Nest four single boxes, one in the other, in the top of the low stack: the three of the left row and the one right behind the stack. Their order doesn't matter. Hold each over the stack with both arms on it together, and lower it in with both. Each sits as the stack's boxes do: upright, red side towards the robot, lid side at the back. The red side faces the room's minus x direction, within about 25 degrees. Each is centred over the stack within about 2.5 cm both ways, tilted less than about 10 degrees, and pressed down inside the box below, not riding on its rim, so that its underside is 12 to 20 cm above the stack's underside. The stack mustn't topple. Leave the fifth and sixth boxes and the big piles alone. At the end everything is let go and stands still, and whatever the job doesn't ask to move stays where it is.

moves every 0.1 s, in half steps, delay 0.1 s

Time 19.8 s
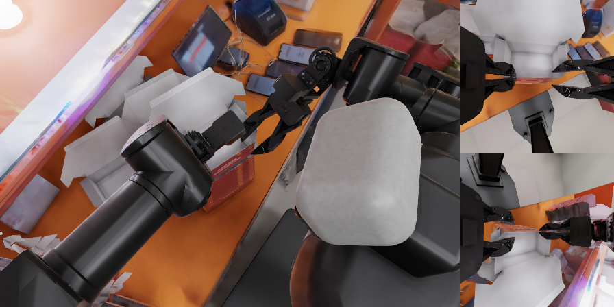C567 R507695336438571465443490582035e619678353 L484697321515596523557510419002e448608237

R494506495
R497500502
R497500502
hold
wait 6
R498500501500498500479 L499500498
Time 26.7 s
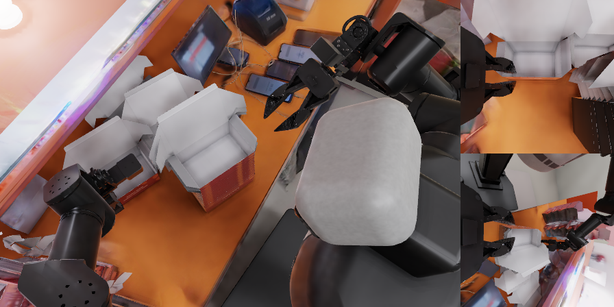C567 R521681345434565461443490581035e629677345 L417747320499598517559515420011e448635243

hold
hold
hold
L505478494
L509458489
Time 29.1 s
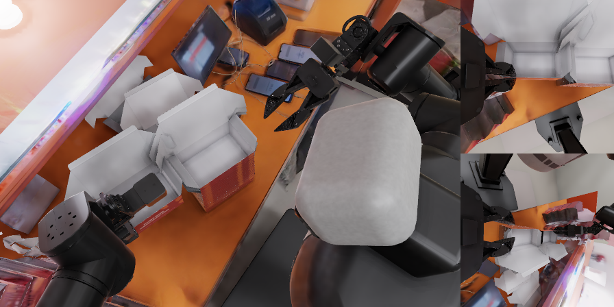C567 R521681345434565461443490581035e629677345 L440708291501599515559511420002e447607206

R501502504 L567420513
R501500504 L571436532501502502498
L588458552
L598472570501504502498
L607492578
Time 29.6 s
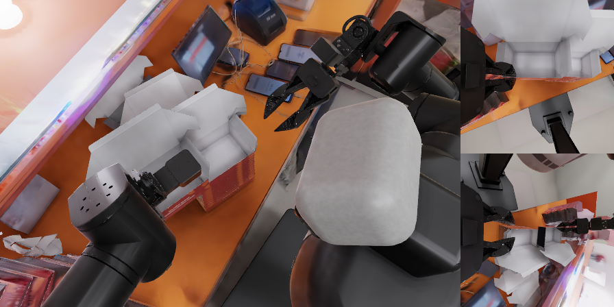C567 R520681345434565461442490581035e630676345 L458691294501599514560511421002e449598210

L600502583500504500498
R477508485 L591508584
R455514469498498501500 L580512585
R441528454 L552512571
R433544452 L528510556e525492558
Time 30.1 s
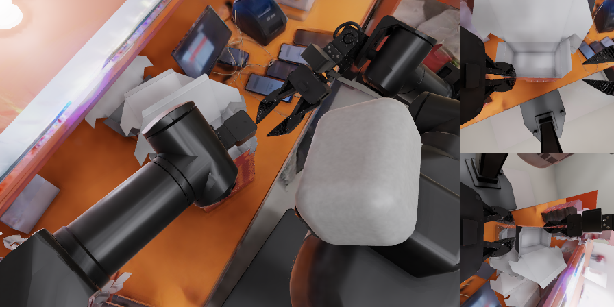C567 R514683342434564461443490581035e626677348 L483692315501599514558510419002e452599242

R449546461 L508506531e518484529
R464538472 L498502511
R481522487 L497500502
R494506495
L501500504
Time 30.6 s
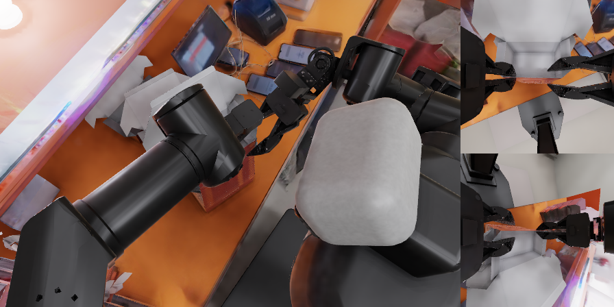C567 R505692335435564460442491581035e621679350 L485693320501599514558510419002e454598248

L501500504
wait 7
R500502500501500502479
R500502500501500502479 L500500503
R502502499500500500470
R500500500500500500480
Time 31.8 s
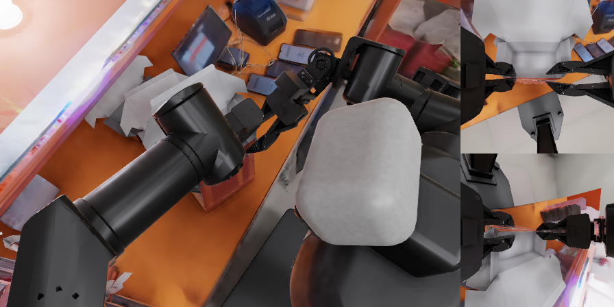C567 R505692335434564461442490581015e621679350 L485693321501599514558511419002e455598249

R500500500500500500491
hold
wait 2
R502506499 L500508500
R502514499 L500514500
R500524497 L499524498
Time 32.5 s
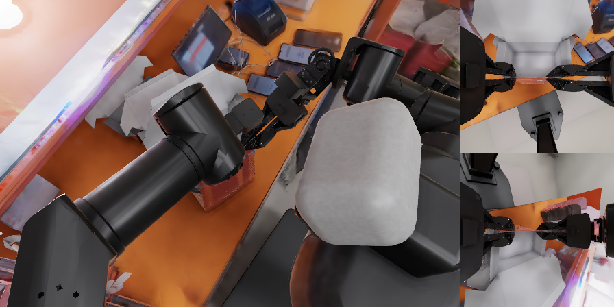C567 R505693335434564461442490581002e622679349 L485693321501599514558511419002e454599249

R502530496 L500530497
R504534495 L502534496
R504534495 L502534496
R502530496 L500532497e499508506
R502528496 L500528497e501506504
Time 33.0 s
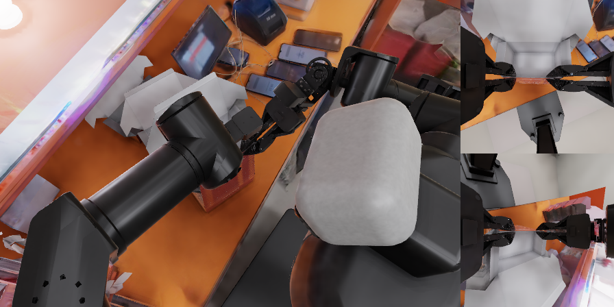C567 R505700335434564461442489581002e626679346 L485701321501599514558511419002e454603250

R501522494 L499522496
R502518496 L500518497
R500514497 L499514498
R500510497 L499512498
R500506497 L499506498
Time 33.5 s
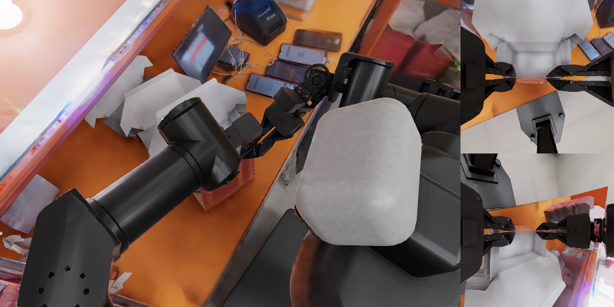C567 R505704335434564461442489581002e627679344 L485705321501599514558511419002e454605251

hold
hold
hold
R500500497500500500534 L500500500500502500534
R500498497500500500534 L500498500500502500534
R508484504500500500527 L494476495500500500528
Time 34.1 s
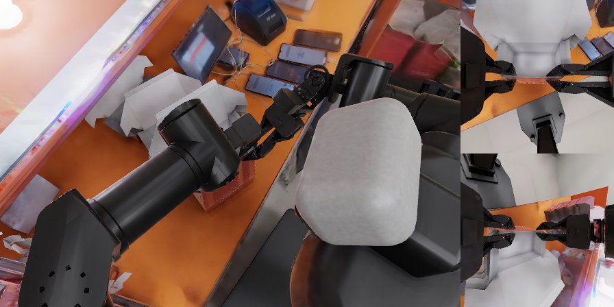C567 R505705334434564461442490581017e628679344 L485706321501599514558511419016e453605251

R514474509500500500510 L486454491500500500511
R523458518 L461456487
R530446520 L440470482
R533438528 L413498479500498500486
R534434530 L399516484500500500486
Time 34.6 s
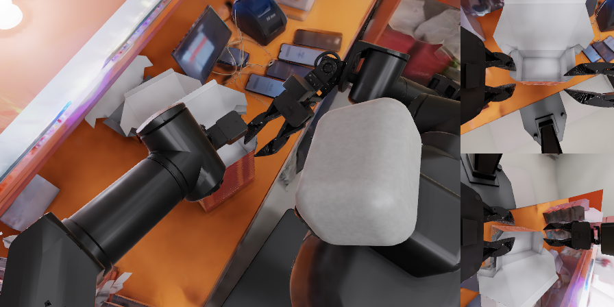C567 R511696337435564460441491580035e629677344 L476699318502599514557511419034e452600243

R532436531 L404538504497498500490
R530436530 L416550527
R524444527 L435568557509500486500
R519452523 L448578575521500475500
R516464518 L457582573528500464500
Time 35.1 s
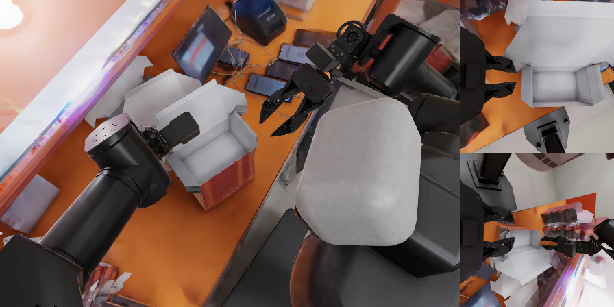C567 R518682342435564460442491581035e629676346 L457708325506598518556512418023e449606240

R512472513 L471576576533502456500
R506486508 L480572574531500458500
R501494504 L487570577530500463500
L497556564523500473500
L496546545513498483500
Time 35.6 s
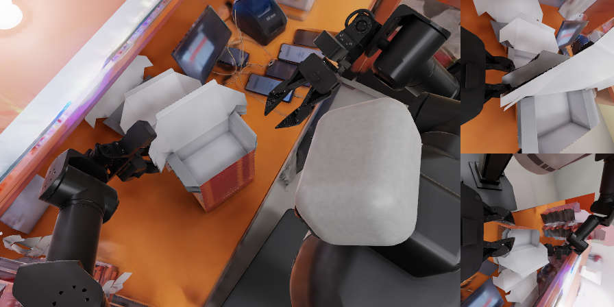C567 R521677345434564461442490581035e629675348 L451727347540580544558515420023e449635243

L498520528506500491500
L500506510
L498496504
L501494504
L502496503
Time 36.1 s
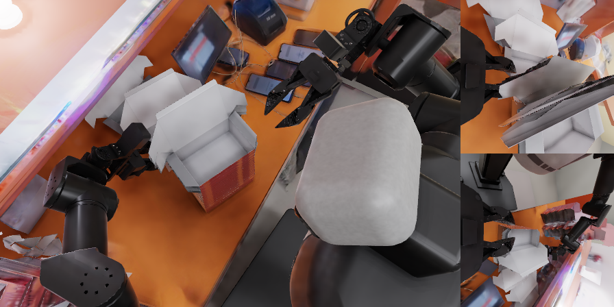C567 R521677345434564461442490581035e629675348 L450732351544576547559515420023e454645250

L502496503
L502496503
L502496503
L502496503
L501496502
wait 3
L509518509
L517538517
L525560521
L524568522
L519556516
L514542512
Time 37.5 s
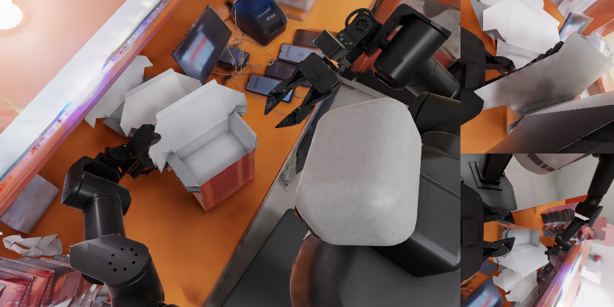C567 R521677345434564461442490581035e629675348 L455742356545576547558515420023e460653257

L505520506500498500477
L501508502500498500477
L497500500500500500486
hold
hold
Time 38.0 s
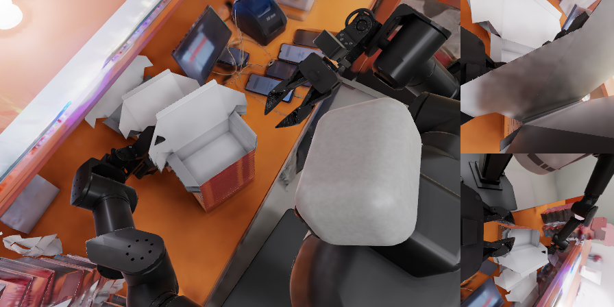C567 R521677345434564461442490581035e629675348 L456746357545576547559515421002e464656260

hold
L492482489500494500498
L485464479500490500498
L472446468500482500498
L471444467500474500498
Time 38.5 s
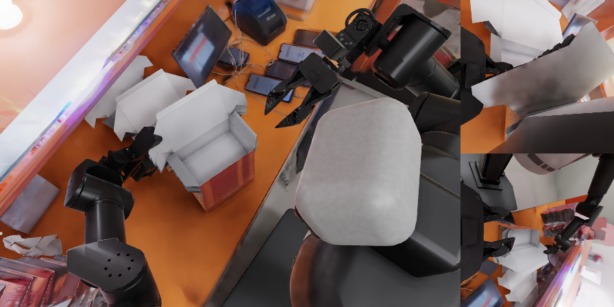C567 R521677345434564461442490581035e629675348 L453742355541576550564515425002e457651253

L472450466500472500498
L476456470500472500498
L490474483500484500498
L499486496e495500484
Le501508494
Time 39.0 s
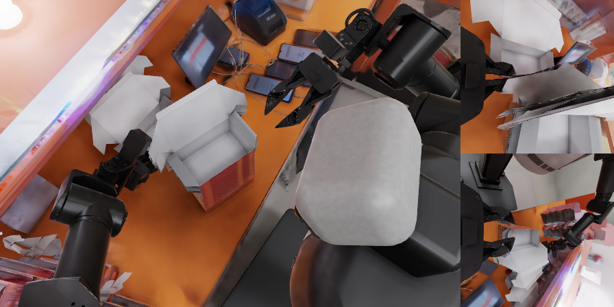C567 R521677345434564461442490581035e629675348 L447732348530576557578515439002e448641238

hold
hold
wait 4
L487482492500486500498
L472464486500470500498
L455442483502458499498
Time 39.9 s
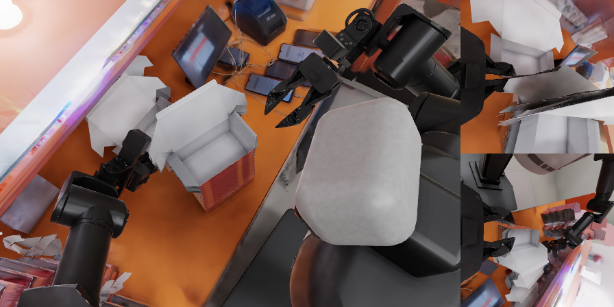C567 R521677345434564461442490581035e629675348 L445731347526576559583514446002e447640234

L449434481502450499498
L460440465500458500498
L479448454500468500498
L501458423502478499498
L519460397502488499498
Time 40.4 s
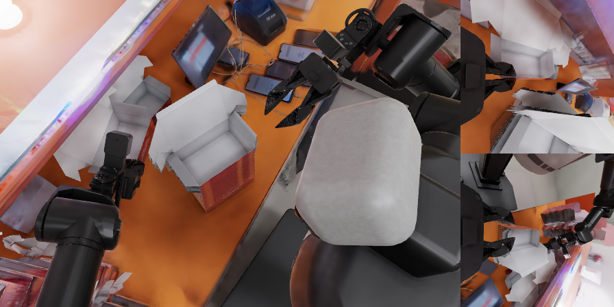C567 R521677345434564461442490581035e629675348 L436718337503576564597513480002e445633219

L532466380500498500498
L542464381500508500498
L545462378499520498498
Re508492504 L543456379499528498498
Re510490503 L541444386502536499498
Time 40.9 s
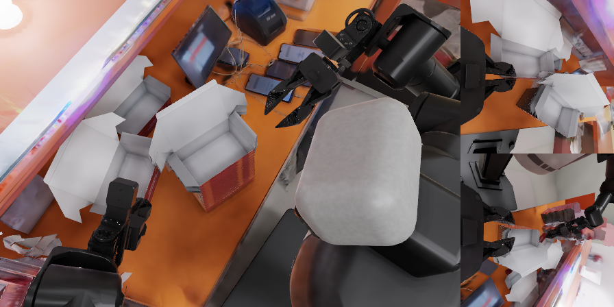C567 R521676345434564461442490581035e629675348 L446709307509577563595512472002e451628189

L543434392502542499498
L537432418500542500498
L538430443500544500498
L537434483503540500498
L537442513503534500498
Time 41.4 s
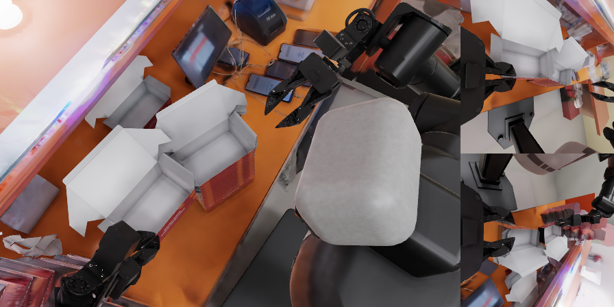C567 R521677345434564461442490581035e630674349 L458693285535577554577510437002e461625171

L552456551501530502498
L566466580501528502498
L581486597500522500498
L579500605500512500498
R477508485498498501500 L574512602498506501498e456472619
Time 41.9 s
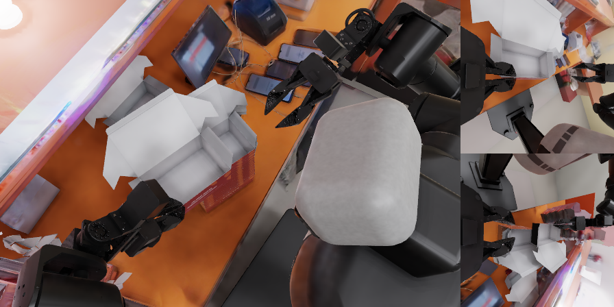C567 R521677345434564461442490581035e629674349 L474685302546576545561510421002e451621187

R454516467e475494533 L569516598e466474619
R441534454e466498535 L543516575
R439546453 L522514558
R451546459 L504508532
R464540472 L501502512
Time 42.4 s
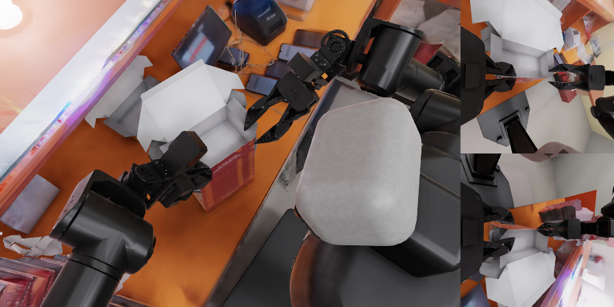C567 R508684338434563461442489581035e624674354 L487688321546577544559510420002e445618210

R482522486
R497506492
hold
hold
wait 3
R497498500502500499479
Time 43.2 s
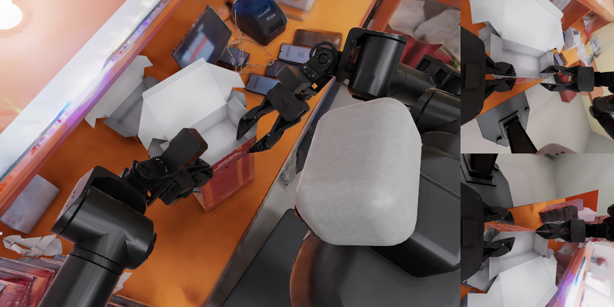C567 R505688335434564460441490580035e621675355 L487688322546577544559510420002e444618212

R496498501500500497479 L500500503500502500498
R497498500502500499470
R500500500500500500480
R502500499500500500491
hold
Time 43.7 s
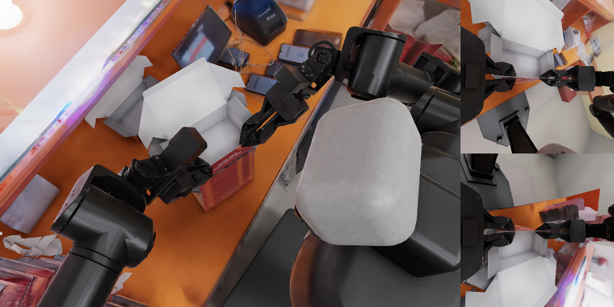C567 R504688335434565461442490580002e620675356 L486688322547577543559510420002e444618212

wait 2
R500508497 L500508500
R500516497 L500516500
R502526496 L502526499
R502532496 L502530499
R502534496 L502534496
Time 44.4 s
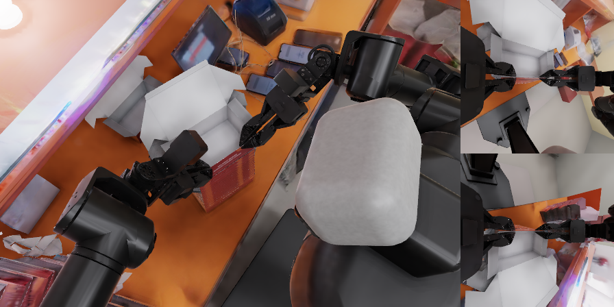C567 R504691335434564461442489581002e622675354 L486692323547577544558510419002e444620213

R502534496 L502534496
R504532495 L503532498
R502530496 L503530498
R502524496 L502524499
R502520496 L502520499
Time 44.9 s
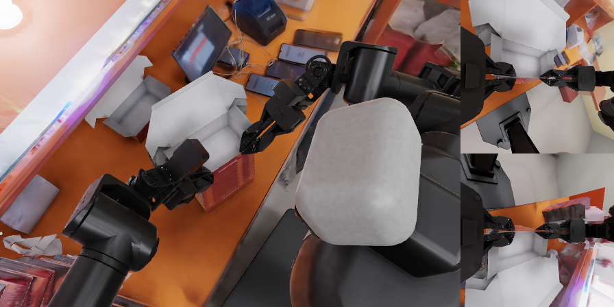C567 R505698335434565461442489581002e626675351 L487699322547577544558510419002e444623213

R500514497 L500514500
R500512497 L502510499
R500506497 L502506499
R500504497
hold
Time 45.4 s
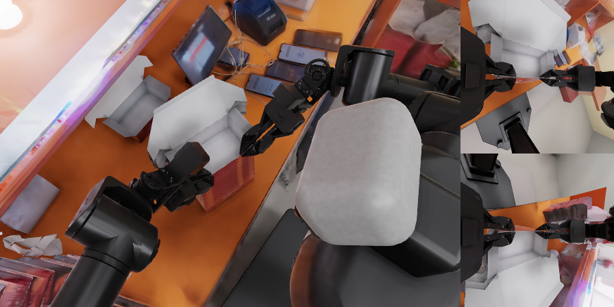C567 R505701335434565461442489580002e627674350 L487701322547577544559510420002e444624213

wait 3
R500500497499500498534 L500500500500500500534
R502498499499500498534 L500498500500500500534
R512480506500500500527 L491478491500500500527
R523464515501500502510 L483460483500500500511
R544454527 L464446467
R560448535 L451442454
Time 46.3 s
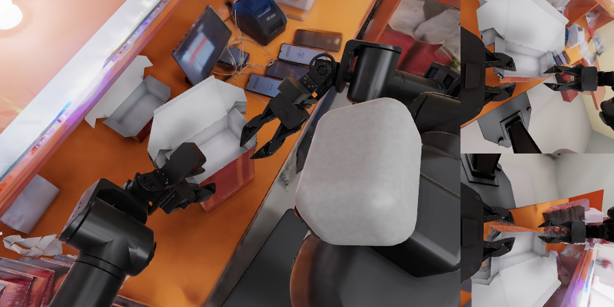C567 R509696335435564460441491580035e629673349 L485697319547577543558509419035e445622210

R564458537 L446454450
R563470536 L448466449
R550484528 L461480457
R538490522 L470488470
R521494512 L485494483
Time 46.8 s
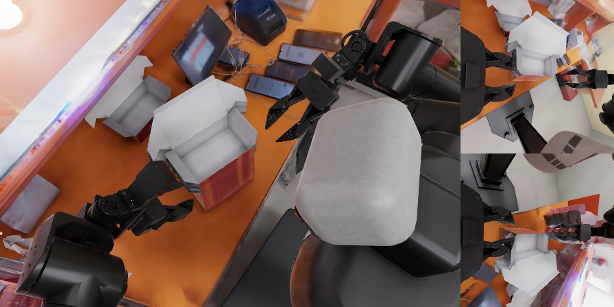C567 R523688342435564460441490580035e639671341 L474689307547577543558510419035e448620196

R506498508 L494496495
hold
hold
hold
hold
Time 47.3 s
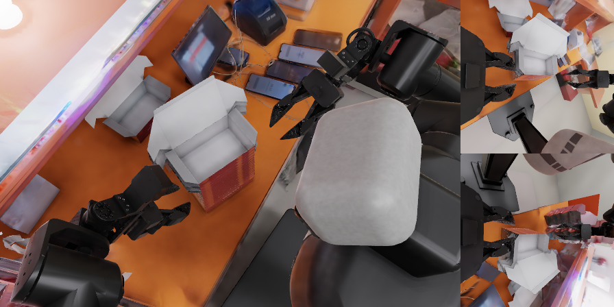C567 R525688343435564460441490580035e640670339 L472689306547577543559510420035e448620194

hold
hold
hold
hold
hold
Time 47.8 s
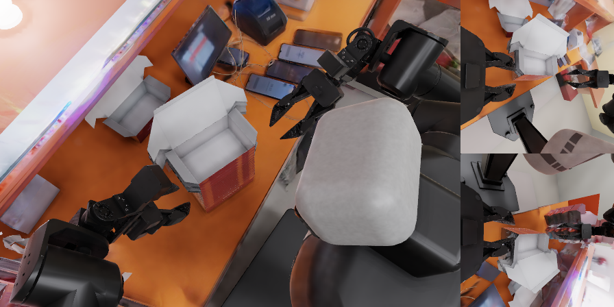C567 R525687343435564460441490580035e640670339 L472688306547577543559510420035e448620194

hold
hold
hold
hold
hold
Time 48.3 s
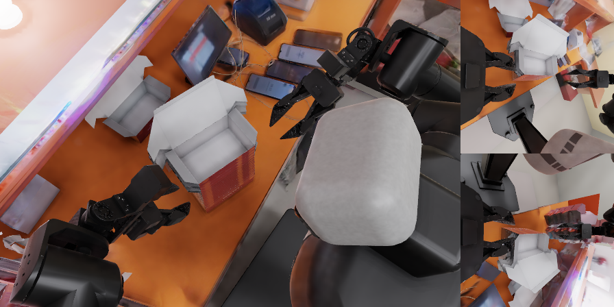C567 R525687343435565460441490580035e640670339 L472688306547577543559510420035e448620193

done
